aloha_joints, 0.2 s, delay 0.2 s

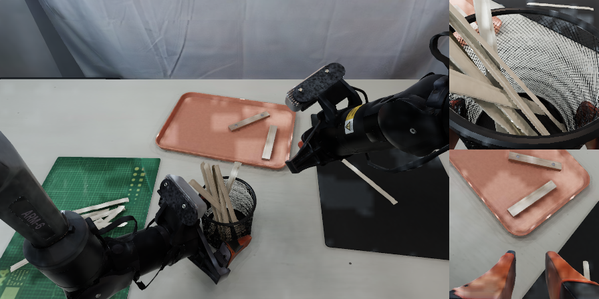R joints 25 86 -44 -12 14 -2, 345 -152 135, 61 21 -77, 54 -82 21, 20. L joints -41 120 -25 5 -65 -3, 256 -7 36, 56 -72 -42, -79 -61 0, 86. Camera -12 -14 483, 70 1 -72, 0 -100 -1
[-0.709, 2.087, -0.435, 0.085, -1.128, -0.048, 0.86, 0.432, 1.501, -0.770, -0.215, 0.240, -0.028, 0.20]

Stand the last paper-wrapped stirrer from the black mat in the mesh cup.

[-0.709, 2.087, -0.435, 0.085, -1.128, -0.048, 0.79, 0.153, 1.966, -1.413, -0.015, 0.998, -0.419, 0.22]
